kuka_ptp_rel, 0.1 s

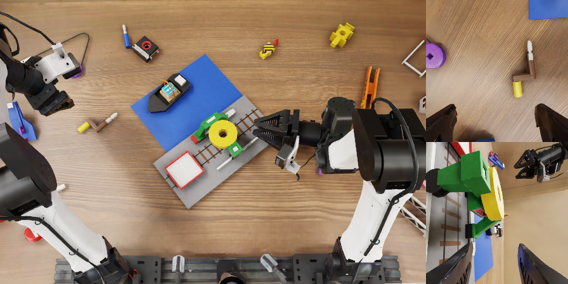R joints 0 123 34 64 -79 -102, 327 -82 79, 18 98 -8, 23 4 97, 40. L joints 25 119 104 -70 17 79, 400 382 138, 20 -24 -95, -81 -59 -3, 68. Camera 29 21 890, 31 1 -95, -1 -100 -1

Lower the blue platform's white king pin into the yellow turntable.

R: GRIP(40.9)
L: PTP_REL {A1 1.37, A2 -0.24, A3 -0.34, A4 0.41, A5 0.11, A6 -0.34}
L: GRIP(62.8)
